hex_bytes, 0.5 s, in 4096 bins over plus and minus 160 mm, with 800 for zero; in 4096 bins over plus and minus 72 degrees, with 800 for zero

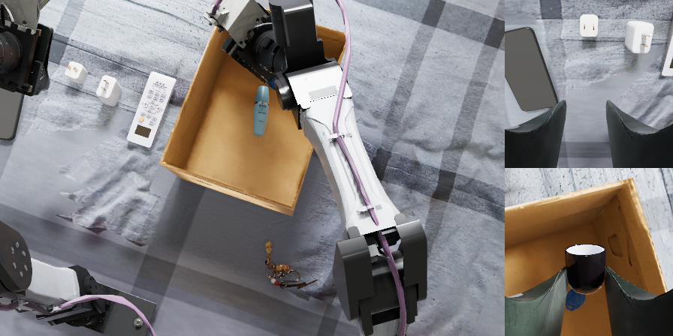R 1 861 367, -51 64 57, 59 -21 78, 35. L -339 809 295, 14 93 35, 94 -1 -34, 40. Camera 965, 0 98 18, 100 0 0

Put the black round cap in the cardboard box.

74A7CD8B27FC8027FEFFF80080080080080080089A
